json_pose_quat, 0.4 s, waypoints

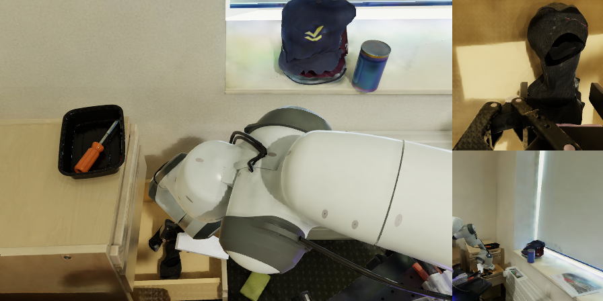R 576 207 -275, 22 41 -88, 46 75 46, 69. Camera 48 376 741, 56 -35 -75, -53 -85 0
{"arm": {"position": [0.576, 0.207, -0.275], "rotation": [0.051, 0.261, 0.935, 0.234], "gripper": 0.069}}

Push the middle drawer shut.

{"arm": {"position": [0.501, 0.140, -0.169], "rotation": [0.060, 0.227, 0.925, 0.299], "gripper": 0.026}}
